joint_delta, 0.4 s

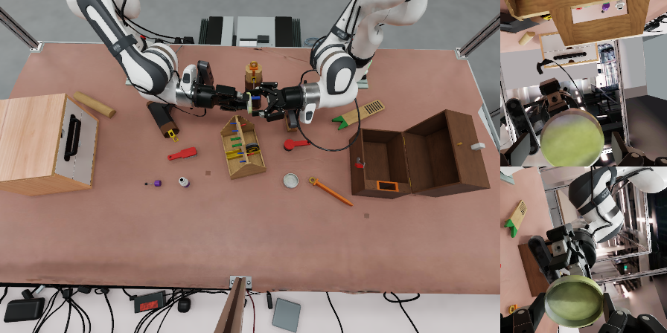R joints 0 11 42 -133 127 125 126, 398 16 315, 11 99 -5, 21 2 98, 68. L joints -12 7 -24 -140 -128 115 -16, 399 23 313, 15 -99 0, 98 15 14, 89. Camera 836 32 936, -32 -1 -95, -2 100 0

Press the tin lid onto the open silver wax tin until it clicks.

R501500499500500500500461 L503503499502500497504500
